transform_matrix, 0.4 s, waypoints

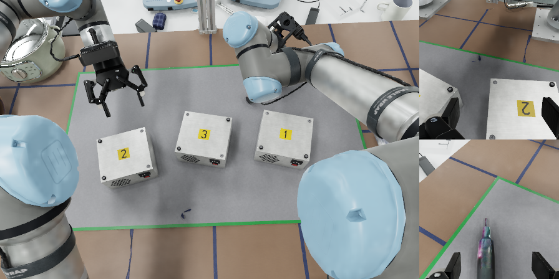R 732 -249 140, 32 -55 -77, -86 -51 1, 78. L 541 215 206, -77 -25 -59, -31 95 0, 88. Camera 180 -21 815, 41 3 -91, -3 -100 -4
right matrix: 0.400 -0.860 0.317 0.732 -0.658 -0.510 -0.554 -0.249 0.638 0.013 -0.770 0.140; gripper: 0.078
left matrix: -0.560 -0.306 -0.770 0.541 -0.180 0.952 -0.247 0.215 0.808 0.000 -0.589 0.206; gripper: 0.088

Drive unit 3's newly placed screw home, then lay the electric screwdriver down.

right matrix: 0.400 -0.860 0.317 0.733 -0.658 -0.510 -0.554 -0.256 0.638 0.013 -0.770 0.160; gripper: 0.079
